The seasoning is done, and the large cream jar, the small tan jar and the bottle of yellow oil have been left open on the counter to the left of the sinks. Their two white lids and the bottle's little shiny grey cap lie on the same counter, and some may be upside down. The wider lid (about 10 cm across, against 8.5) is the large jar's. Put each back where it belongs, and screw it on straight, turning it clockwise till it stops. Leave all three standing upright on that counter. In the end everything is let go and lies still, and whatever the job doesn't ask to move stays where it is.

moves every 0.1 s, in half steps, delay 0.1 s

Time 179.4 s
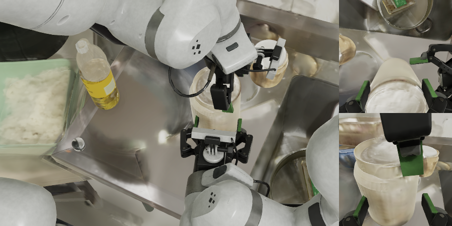C559 R509700363514522596599499486091e579596287 L517688369518598493470499405091e433555312

R465474391 L533448492
R463470400505496503500 L517420494502492500500
R463470410505496503500 L500394494502482501500
R467472434505496503500 L446398489501448506500
R469476452e496504501 L394410487501420512500
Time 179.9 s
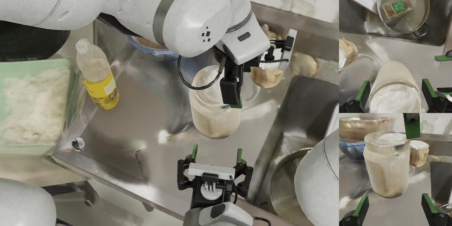C559 R507699345514522596599499486091e575594285 L520681368516598491475495403091e432555309

R472478472e504510507 L348430487500398518500
R476482485 L322448483501386522500
R476486494 L314458481501378522500
R477490498 L316462480501376522500
R475490500 L316466482501376520500
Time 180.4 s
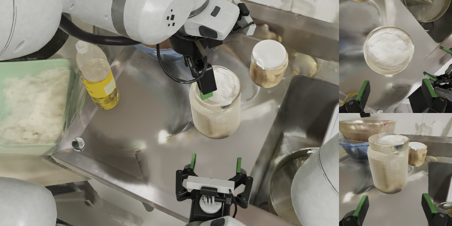C559 R506697340513520597599498487091e574593284 L495671367506600493541491409091e428552287

R477492500e517526518 L316470482501378520500
R484498500e519528520 L319482484500380516470
R488506501 L321494483501384512470
R493512504 L325510484500388508471
R495510503 L329522483501390504488
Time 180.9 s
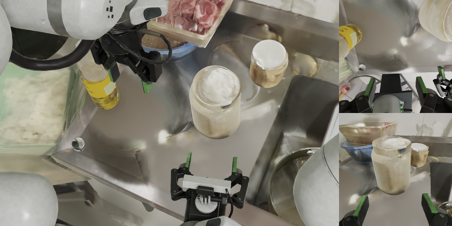C559 R504695339513521597599501487091e576594285 L461669366497599488593498464067e428555270

R495504503 L335530484500392500500
R493498504 L339536483502394500500
R493494504e508510506 L358546484502406500500
R495494505e508510506 L375556488504416499500
R499498502 L413576489506436500500
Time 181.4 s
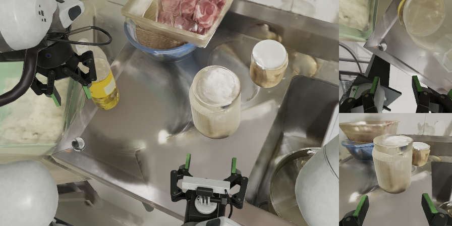C559 R503696340512521597599500488091e578597287 L430676363504598482596501528061e431556269

R500504502 L443596487508452500500
R500504502 L478614487506470499500
L497622486504482499500
L508614490503490497500
L513604493503492497500
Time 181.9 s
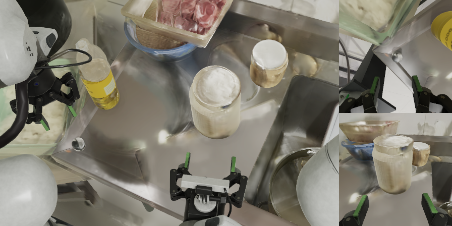C559 R503696340512521597599500487091e578598288 L420691360507599485587502550061e430554277

Re510510506 L512580497504494499500
Re510510508 L508560498504494499500
L502534501506494500500
R503504497 L497514505506494500500
R503502497 L494502508507494502500
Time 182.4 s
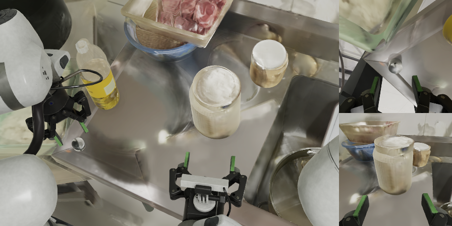C559 R503696340512521597599500487091e579599288 L422707358509598483586501551061e424551296

L494496510509494502500
R500496498 L492494510509496502500
R500496498 L492494510509496502500
L493494506507496502500
L492494502
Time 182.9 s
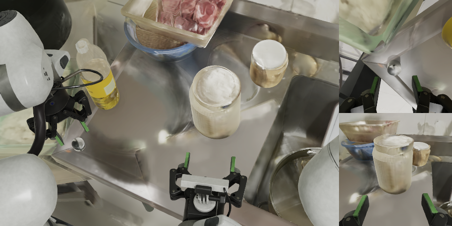C559 R503696340513521597599500487091e580600289 L422708359509598485585500552061e424552297

L493494498
L493494496
L494494493
L495496495
L497496497
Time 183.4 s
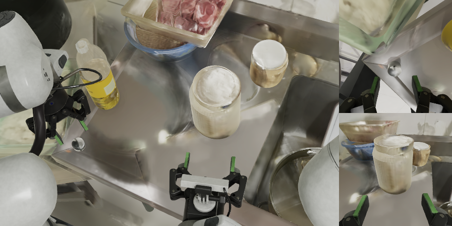C559 R503696340513521597599500487091e580600289 L422707359508599487584500554061e424552297

hold
hold
hold
L504502499
L504502499
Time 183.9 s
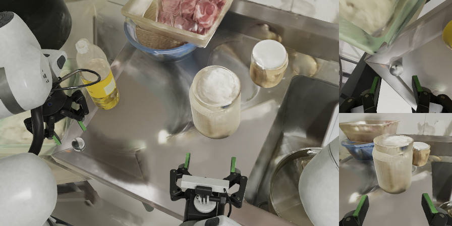C559 R503696340512521597599500487091e580600289 L421707359508599487585500553061e425552295

L504502499
L504502499
L504502499
L504502499
L504502499
L504502499
L504502501
L504514499
L504526499
L503538497
L504550499
L506552499
L506552499
L504546499
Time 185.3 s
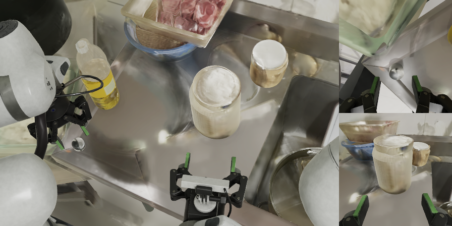C559 R503696340512521597599500487091e580600289 L422712358508599487585500553061e423552301

L502542501
Re505508505 L499530504498500500485
Re507510504 L497520505498498500485
L494512510500498500467
R502504500 L493508514500498502480
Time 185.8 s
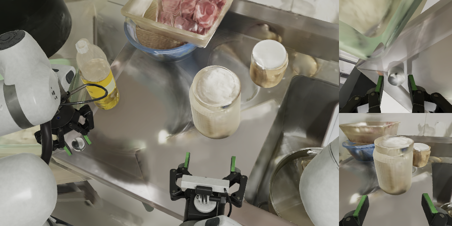C559 R503696340512520597599500488091e580599289 L423717356509599486586500551046e419553309

R484504502498498499500 L493506514500498502464
R467504506498494499500 L493506514500496502479
R425504515494486500500 L497506511500496500480
R388508524492478500500 L500506510500498500480
R351508537490472500500 L502488508
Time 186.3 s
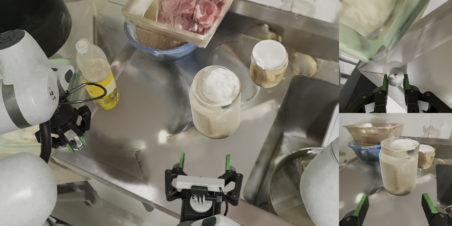C559 R498694340507520598600500493091e580599289 L422717357508599486585500552029e419553310

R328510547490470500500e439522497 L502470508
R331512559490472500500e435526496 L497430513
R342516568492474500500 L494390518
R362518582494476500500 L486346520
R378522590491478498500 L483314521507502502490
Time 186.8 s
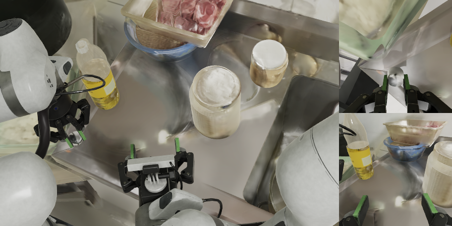C559 R471691348486525596599500514091e573600288 L422711359509598483585501553029e421553304

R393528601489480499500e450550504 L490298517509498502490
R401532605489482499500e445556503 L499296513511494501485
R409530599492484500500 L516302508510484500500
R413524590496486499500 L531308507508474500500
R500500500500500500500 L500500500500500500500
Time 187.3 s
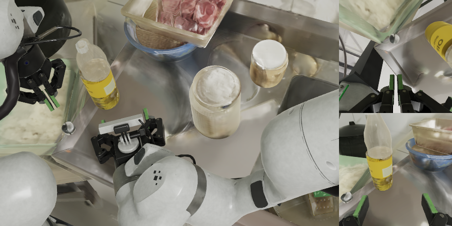C559 R454690364473529592596499528091e568604288 L419678365509598485580502559009e433555273

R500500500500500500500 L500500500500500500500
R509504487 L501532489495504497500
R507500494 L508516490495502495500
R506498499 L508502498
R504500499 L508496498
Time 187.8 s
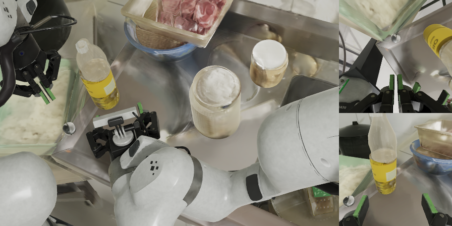C559 R452690366472529591595499530091e567605288 L418675365508599485578503562009e434556270

R503500497 L508492500
L508492500
L508492500
L508494500
L508494498
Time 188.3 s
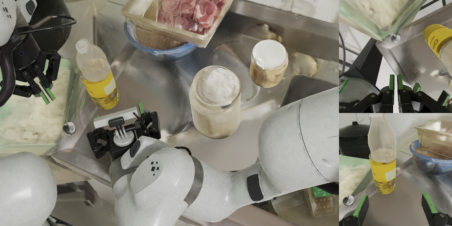C559 R453690366472529591595499530091e567604288 L418675365509599485578502562009e434556270

L506494499
L503496497
L501496498
L499496496
L499498496
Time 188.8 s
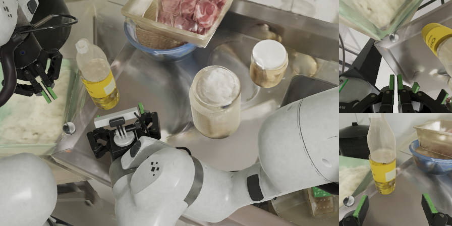C559 R453690366472529592596500530091e567604288 L419675365509599486579502562009e433556270

L498508499500490502540
L498518499503480503540
L495546503506454509540
L493572506510432514538
L493596506512414516524
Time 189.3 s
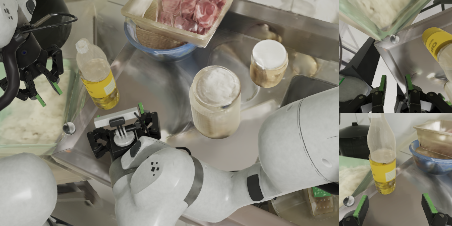C559 R453690366472529592596500530091e567604288 L419676366509599488571502570043e434556270

L490610502513404517511
L488616503510416514500
L486616503507430511500
L491612504503454503500
L495610505500470498500
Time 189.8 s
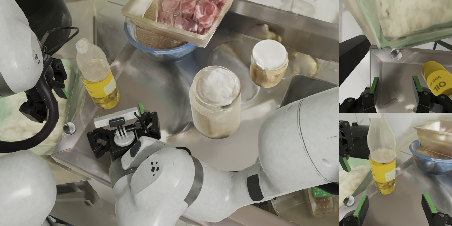C559 R453690366472529592596500530091e567604288 L417692368500600500530500596061e435555277

L501596504497482495500
L505582503497488495500
L506556500497492495500
L507536504497494497500
L508520506
